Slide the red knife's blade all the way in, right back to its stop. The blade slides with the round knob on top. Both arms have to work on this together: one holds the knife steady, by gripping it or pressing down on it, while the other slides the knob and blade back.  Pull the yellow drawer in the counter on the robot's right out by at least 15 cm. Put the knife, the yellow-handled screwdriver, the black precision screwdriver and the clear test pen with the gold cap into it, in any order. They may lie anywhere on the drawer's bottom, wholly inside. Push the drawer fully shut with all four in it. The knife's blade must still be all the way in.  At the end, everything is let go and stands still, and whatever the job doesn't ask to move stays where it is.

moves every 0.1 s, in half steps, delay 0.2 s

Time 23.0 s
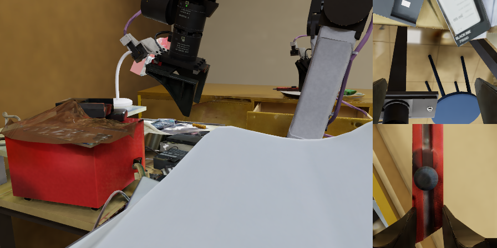C514 R619544565452571551572499569022 L498532407478595521526486595086

R592578537498516502490 L502482502507500505500
R563610530498510502490 L502494504
R544630521496508502490 L502502504
R519648506492504505490
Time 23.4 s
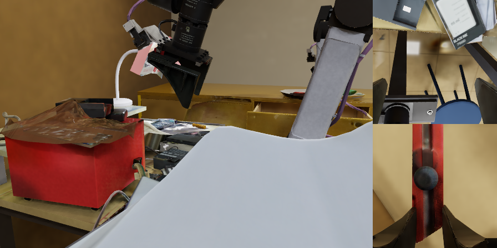C514 R636554573458570557578496562022 L498528407472593524527484595086

R504662496487504509490
R499654488487504509490
R497640488487504509490
R497614490489502507490
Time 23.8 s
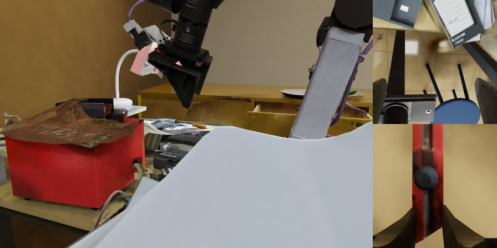C514 R639576577459570559579495561022 L499528407473593525527483595086

R497596494489502507490
R497580494491502507490
R498570498492502505490
R496552496492502505490
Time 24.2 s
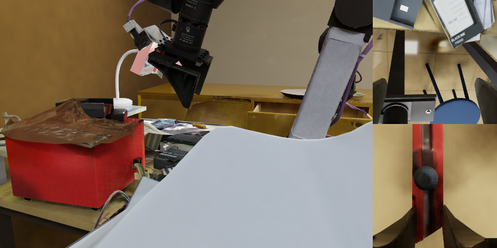C514 R640590577458570557579497561022 L499528407473593525527483595086

R495536492492502505490
R495526490492502505490
R495522492492502505490
R495522492492502505490
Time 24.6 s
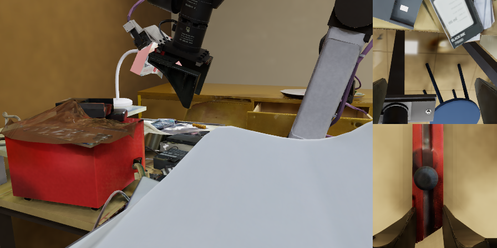C514 R640593578458570557579497561022 L499528407473593525527483595086

R495522492494502505490
R497518494494502503490
R500510496
R500504498
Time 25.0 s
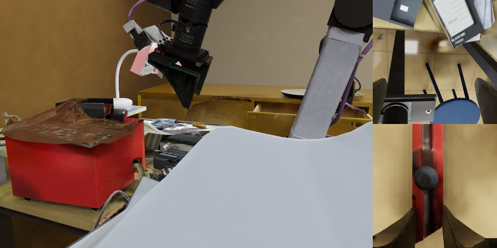C514 R640595577457571556579500561022 L499528407473593525527483595086

hold
hold
R502502500500500498534
R502502500500500498534
